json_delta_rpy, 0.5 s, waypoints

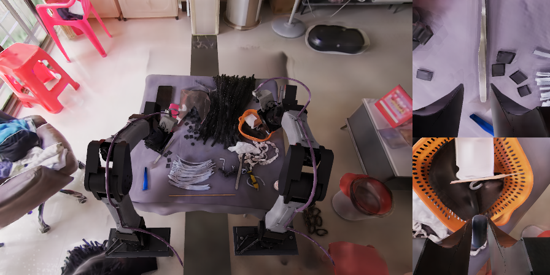R 423 -275 108, 52 19 -83, 51 -85 12, 18. L 356 189 34, 22 -11 -97, -54 -84 -2, 31. Camera -86 -23 886, 51 1 -86, -1 -100 -1

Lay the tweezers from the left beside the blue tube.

{"right": {"position": {"x": -70.2, "y": -19.2, "z": 0.0}, "rotation": {"roll": -0.4, "pitch": 0.4, "yaw": -18.4}, "grip": 0.06}, "left": {"position": {"x": -10.0, "y": 2.1, "z": -20.0}, "rotation": {"roll": 0.8, "pitch": 3.2, "yaw": 0.8}, "grip": 0.37}}
